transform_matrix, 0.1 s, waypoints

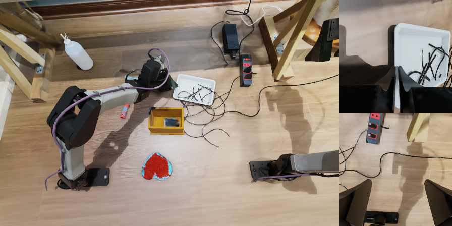R 339 -448 307, 56 1 -83, 9 -99 4, 87. L 409 -1 25, 50 -65 -57, -21 -73 65, 4. Camera 44 31 708, 31 0 -95, -4 -100 -2
right matrix: 0.824 0.091 0.560 0.339 0.100 -0.995 0.015 -0.448 0.558 0.044 -0.829 0.307; gripper: 0.087
left matrix: 0.839 -0.207 0.504 0.409 0.209 -0.733 -0.648 -0.001 0.503 0.648 -0.571 0.025; gripper: 0.004

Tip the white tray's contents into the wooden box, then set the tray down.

right matrix: 0.827 0.088 0.555 0.339 0.096 -0.995 0.015 -0.447 0.554 0.041 -0.831 0.307
left matrix: 0.838 -0.209 0.505 0.407 0.204 -0.737 -0.644 0.007 0.507 0.643 -0.575 0.029; gripper: 0.022
